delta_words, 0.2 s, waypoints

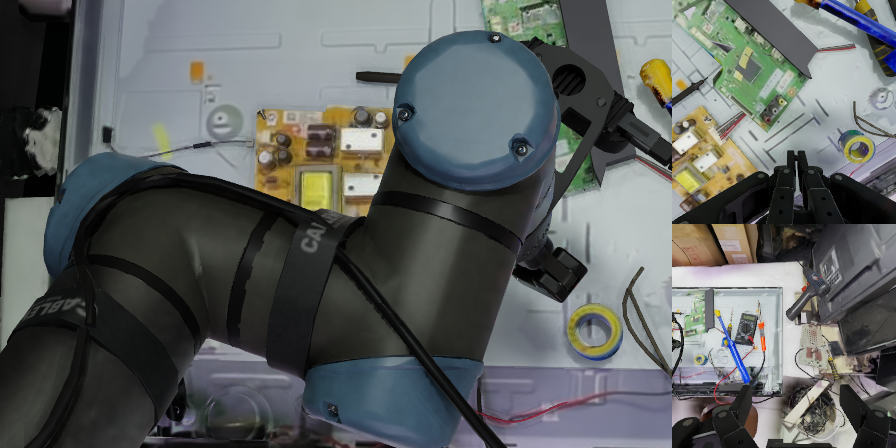R 325 562 39, 4 89 45, 100 -2 -4, 88. L -49 879 184, 0 100 0, 77 0 -64, 6. Camera 995, -18 96 23, 98 18 0

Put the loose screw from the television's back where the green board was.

L left 14 away 3 ccw 2 close 6
